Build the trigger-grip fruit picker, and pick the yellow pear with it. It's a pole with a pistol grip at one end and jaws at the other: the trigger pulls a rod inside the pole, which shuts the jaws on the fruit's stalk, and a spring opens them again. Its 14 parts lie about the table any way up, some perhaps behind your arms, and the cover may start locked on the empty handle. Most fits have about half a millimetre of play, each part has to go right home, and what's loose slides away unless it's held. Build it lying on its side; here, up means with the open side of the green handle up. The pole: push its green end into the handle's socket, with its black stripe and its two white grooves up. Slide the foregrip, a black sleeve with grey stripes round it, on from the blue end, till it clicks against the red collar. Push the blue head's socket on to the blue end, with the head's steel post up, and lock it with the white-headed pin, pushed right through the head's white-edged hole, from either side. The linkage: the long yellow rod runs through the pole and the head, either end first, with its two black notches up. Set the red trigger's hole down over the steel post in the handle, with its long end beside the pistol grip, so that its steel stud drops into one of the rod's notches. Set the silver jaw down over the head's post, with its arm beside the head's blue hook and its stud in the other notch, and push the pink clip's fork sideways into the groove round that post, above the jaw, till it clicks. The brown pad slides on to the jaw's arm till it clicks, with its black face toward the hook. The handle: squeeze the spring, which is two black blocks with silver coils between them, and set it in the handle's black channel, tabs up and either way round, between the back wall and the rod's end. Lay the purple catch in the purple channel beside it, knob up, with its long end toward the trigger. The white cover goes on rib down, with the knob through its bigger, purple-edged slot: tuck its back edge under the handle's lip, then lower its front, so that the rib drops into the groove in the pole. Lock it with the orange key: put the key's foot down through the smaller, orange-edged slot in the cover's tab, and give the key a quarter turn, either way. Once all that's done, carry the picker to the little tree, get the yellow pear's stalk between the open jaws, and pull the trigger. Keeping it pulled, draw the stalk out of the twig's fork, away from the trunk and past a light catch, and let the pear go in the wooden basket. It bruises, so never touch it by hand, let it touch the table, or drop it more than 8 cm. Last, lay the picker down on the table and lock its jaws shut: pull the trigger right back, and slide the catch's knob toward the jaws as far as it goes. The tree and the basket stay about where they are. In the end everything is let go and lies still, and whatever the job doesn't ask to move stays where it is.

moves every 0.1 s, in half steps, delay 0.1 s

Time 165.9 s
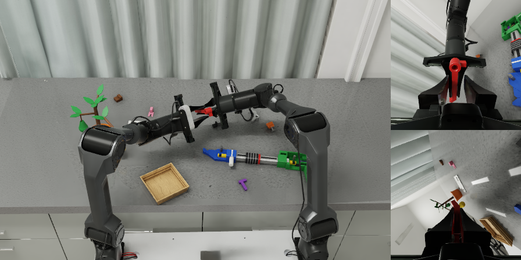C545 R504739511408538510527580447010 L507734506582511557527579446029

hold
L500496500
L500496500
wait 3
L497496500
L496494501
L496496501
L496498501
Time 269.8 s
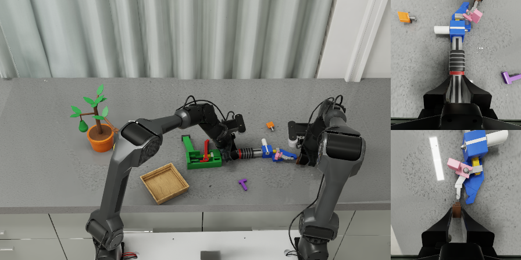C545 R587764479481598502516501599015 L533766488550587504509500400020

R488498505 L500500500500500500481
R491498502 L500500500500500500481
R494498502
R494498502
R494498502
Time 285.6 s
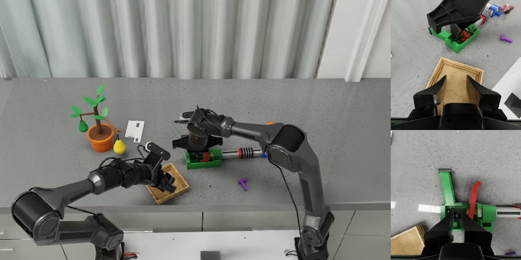C545 R502760485496593535600501509011 L479758458544573552576500435038

hold
R499502498
R497504497499498498490
R497506497
R497508497
R497510497
R497512497
R497512497
R497512497
R497512497
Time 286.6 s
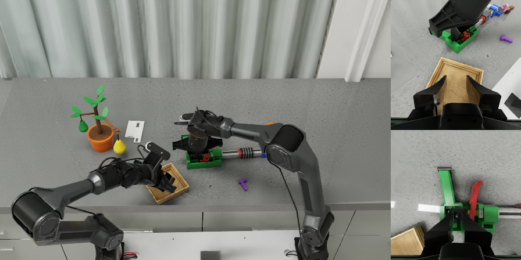C545 R502762485496594535600500510011 L479758458544573552576500435038

R499512498
R499512498
R497514497
R497512497
R497508497
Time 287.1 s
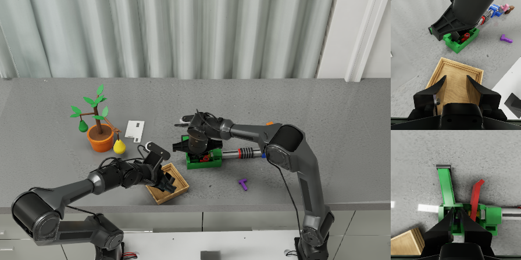C545 R502764485496594535600500510011 L479758458544573552576500435038

R497506497
R497504497
R497504497
R497502497
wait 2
R499500498500500500517
R502500499500500500517
R503500500500500500512
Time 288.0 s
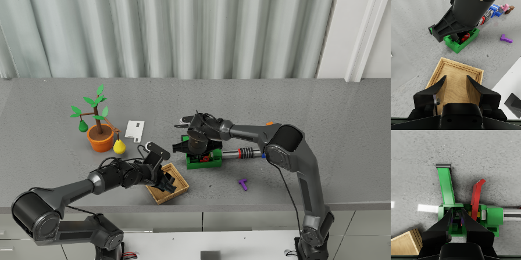C545 R502764485496593535600500510021 L479758458544573552576500435038

hold
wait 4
R503476495
R504456489
R534438478493496495500
R562424468489490494500
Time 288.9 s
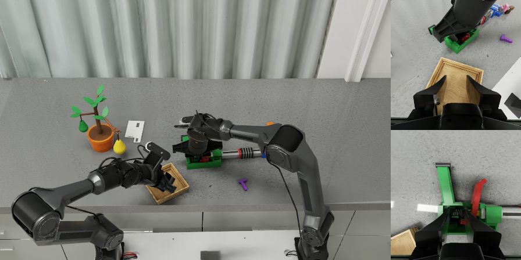C545 R502763484497594535599500510027 L479758458544573552576500435038

R600436451478482490500
R627456436471476488500
R625490424464474489500
R616514417462472490500
R591530422465476493500
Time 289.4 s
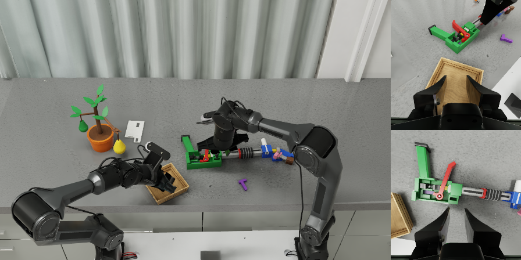C545 R523752474499598521597496524027 L479758458544573552576500435038

R575538428469478495500
R556534439475484498500
R542530448476488500500
R519520467483494502500
R504514480487498500500
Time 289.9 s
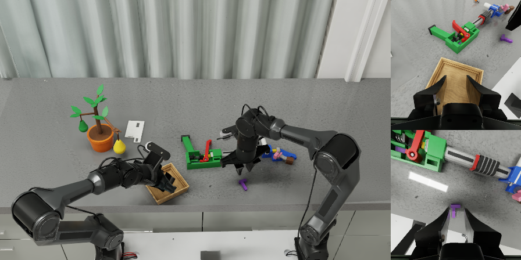C545 R538757462500600506593498537027 L479758458544573552576500435038

R497510487490500501500
R497510487490500501500
R497510487490500501500
R497510487490500501500
R498508491492500499500
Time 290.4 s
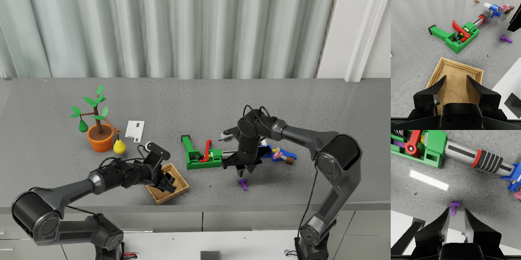C545 R538757461499600505593499538027 L479758458544573552576500435038

R500508494494500500500
R502506496
R502506496
R502504499
hold
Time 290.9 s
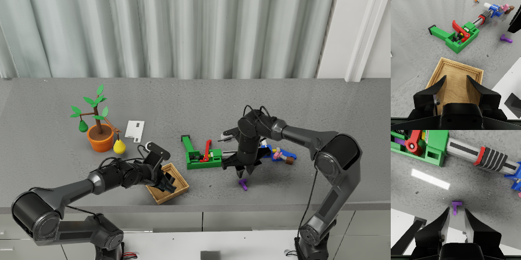C545 R538758461498600503593501538027 L479758458544573552576500435038

hold
hold
hold
R499516498499500498520
R499532498499500498520
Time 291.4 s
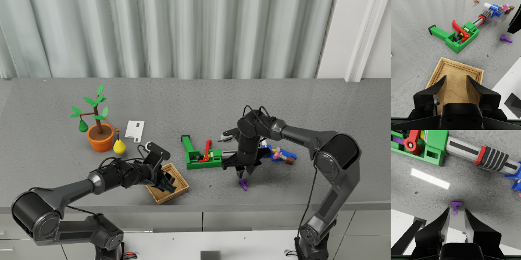C545 R538758460499600502593500538032 L479758458544573552576500435038

R499546498500500500510
R494550502
R493542504
R493532504
R493518504
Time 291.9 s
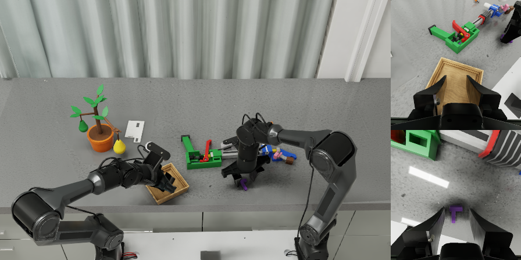C545 R539767460500600500593499538047 L479758458544573552576500435038

R493508504
R494502502
R496502501
R496502501
R496500501
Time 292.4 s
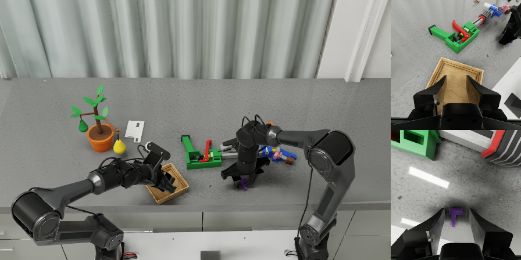C545 R539769460500600501593500538047 L479758458544573552576500435038

R496500501
hold
hold
hold
hold
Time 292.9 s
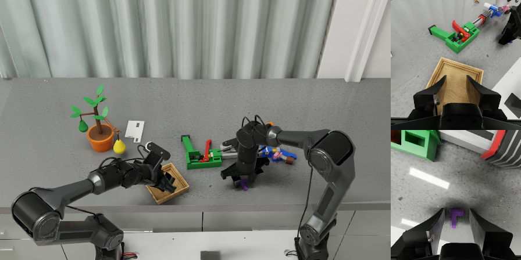C545 R538769460499600501593500538047 L479758458544573552576500435038

R500498500500500500460
R500498500500500500460
R500498500500500500468
R500498500500500500476
R500500500500500500476
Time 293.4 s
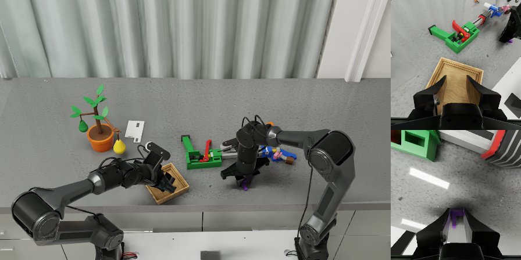C545 R538769460499600501593500537024 L479758458544573552576500435038

R500500500500500500476
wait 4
R497478500498502501490 L502480499503504503490
R497456500497504503490 L503462500505508506490
R472446498489518518490 L507458499513522518495
R451444495479532531490 L510464497523536530500
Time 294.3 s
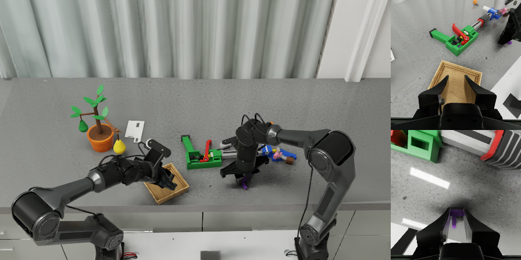C545 R537766460499600500593501536024 L480755458544573552575502434029

R426440500471546546490 L514470498534550542500
R413432506466552556490 L514474501537558550500
R405424518463556561490 L517474504541562554500
R404416530461556562490 L518476503543564556500
R412416542463554561490 L520476504545564556500
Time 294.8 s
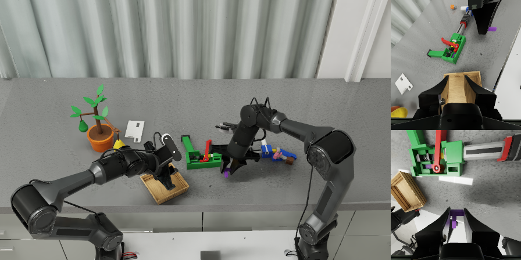C545 R522754462465593487594535501024 L483747459543573553543536417029

R418418549467550560490 L518474506547562555500
R432430550473544555490 L519470507548562556500
R442440550476538549490 L519470507550560555500
R454452548484532543490 L521466509551558556500
R463460543487526537490 L521462509551558556500
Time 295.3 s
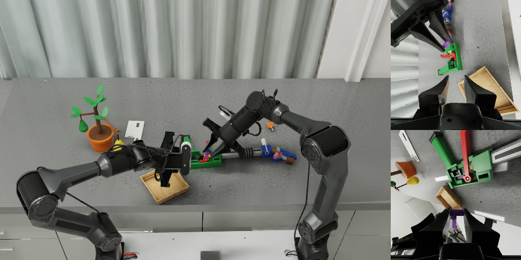C545 R510744471434574486573558464024 L489741461542570558488567427029

R474466531492518528490 L520458511554556557500
R483472517497510518490 L520456511555554555500
R488474508499504514490 L522458513553550552500
R491476505500502513490 L520462514550544549500
R491476505500502513490 L519472516544536542500
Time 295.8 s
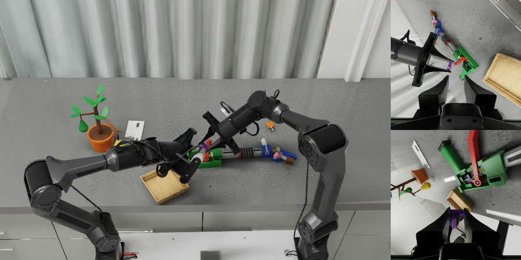C545 R507743475427567490564563456025 L497733463543564564441574467029

R491476505500502513490 L516480515540530537500
R491480502501502510490 L511494525528518526500
R494484502501502507490 L509504532519508516500
R496488501 L504502526511502506500
R498492501 L496494517508500503500
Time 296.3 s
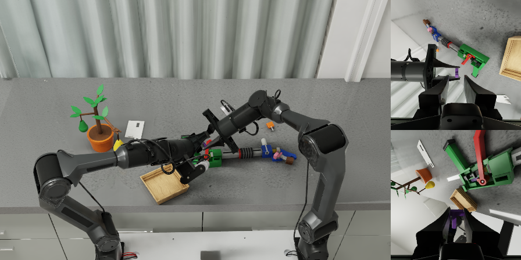C545 R506741475424564490560565454025 L502733466543560567425565490029

R500494500 L489490509508500503500
R500496500 L487488506508500503500
R500496500 L488488505505500503500
R502496499 L487490506505498503500
L488490505505498503500
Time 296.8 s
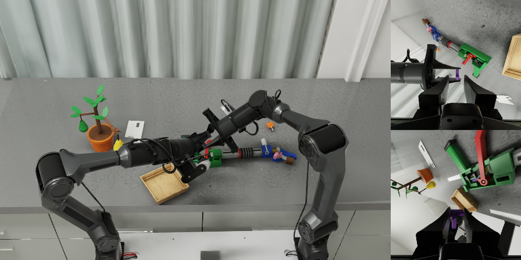C545 R506740476423563491560566455025 L502734467544560567424564492029

L490490503
L491492502
L493496501
L496498501
hold
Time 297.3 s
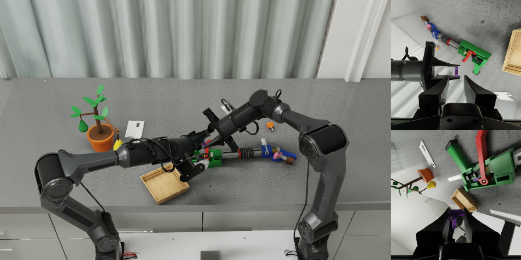C545 R506740476423563491560566455025 L501732468542559569423564493029

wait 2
L505508509
L511516519
L518520524
L524524524
L520518514
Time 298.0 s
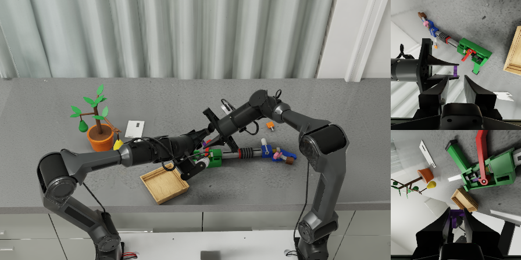C545 R506740476423563491560566455025 L501734471541559569423563491029

L516512507
L511506501
L510506499
L509506498
L507506499
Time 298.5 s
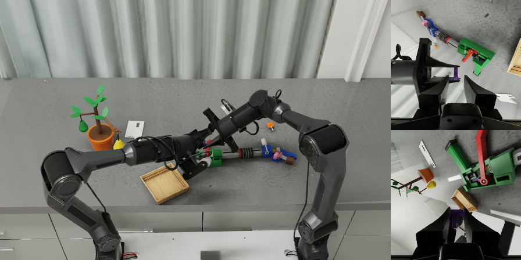C545 R506740476423563491560566455025 L503735472541559569423564491029

L507504499
L504504499
hold
hold
hold
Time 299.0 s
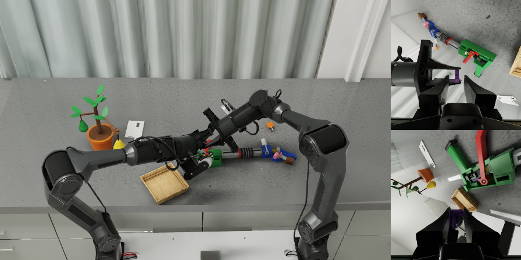C545 R506740476423563491560566455025 L504735472542559569424564492029

hold
L499502498498500501471
L499502498498500501471
L500502500500500503486
L500500500498500501494
L500500500498500501494
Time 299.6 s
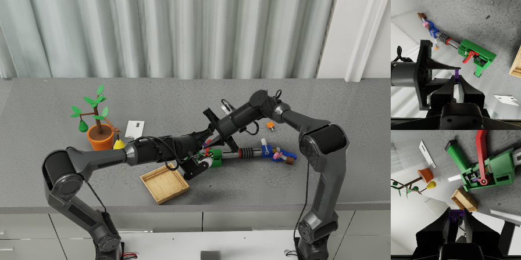C545 R506740476423563491560566455025 L504736472542559569423564492007

L498500501500500503494
hold
hold
hold
hold
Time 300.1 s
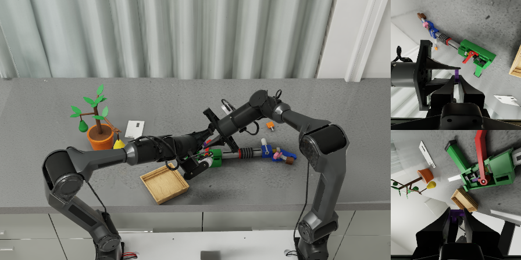C545 R506740476423563491559566454025 L504736472542560568423564492007

R497500500502500499515
R497500500502500499515
R499500498500500500512
hold
hold
